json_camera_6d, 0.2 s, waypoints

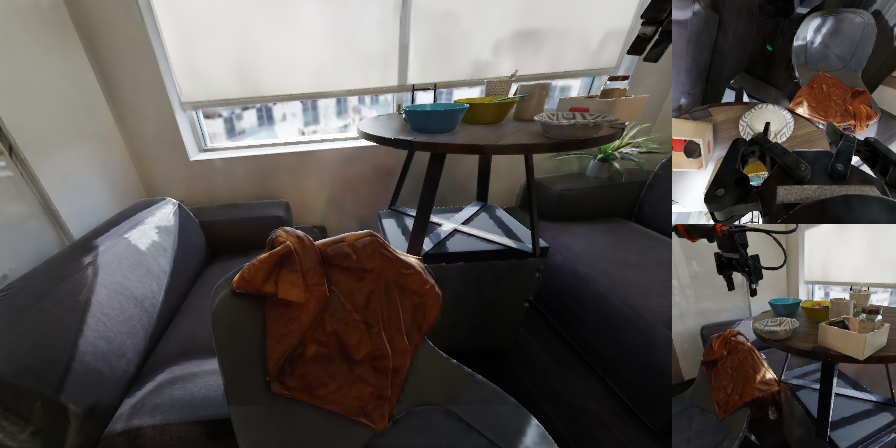R 540 -290 478, -15 82 55, -86 16 -48, 84. Camera 151, -6 -88 -47
{"arm": {"position": [0.540, -0.290, 0.478], "rotation": [0.487, 0.547, -0.681, -0.860, 0.164, -0.483], "gripper": 0.084}}

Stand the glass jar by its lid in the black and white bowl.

{"arm": {"position": [0.573, -0.316, 0.504], "rotation": [0.466, 0.561, -0.685, -0.876, 0.184, -0.445], "gripper": 0.084}}
